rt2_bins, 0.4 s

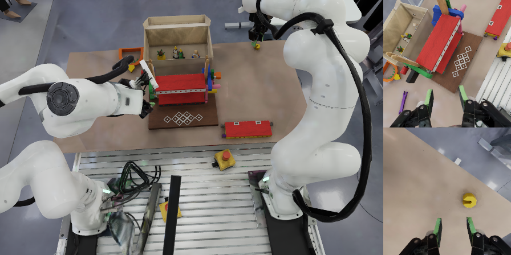R 680 -405 77, -15 -5 -99, 61 -79 -5, 49. L 240 111 279, 48 -33 -81, -80 -55 -25, 48. Camera -193 -21 939, 43 -2 -90, -7 -100 -1

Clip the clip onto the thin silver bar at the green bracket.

0 144 122 127 117 134 121 107 128 127 127 128 128 128 109
